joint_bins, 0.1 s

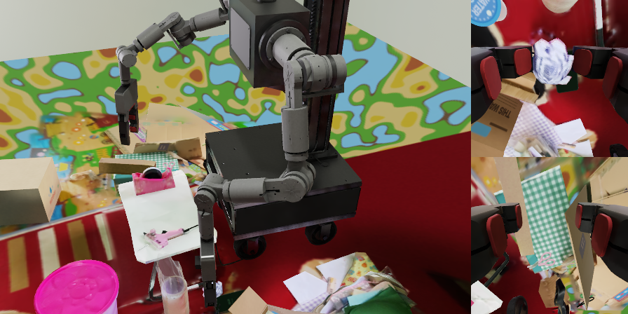R joints 157 -60 -9 41 90 -58 -142, 591 -554 271, 6 -4 -100, -43 -90 1, 105. L joints -89 -74 127 -83 -14 72 -23, 388 408 140, -2 -3 -100, -24 -97 3, 31. Torso joints 244. Base. Camera 571 1414 1435, -22 -80 -56, -96 26 0

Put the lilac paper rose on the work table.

128 128 128 128 128 128 128 253 131 132 128 113 128 140 128 51 128 128 128 128
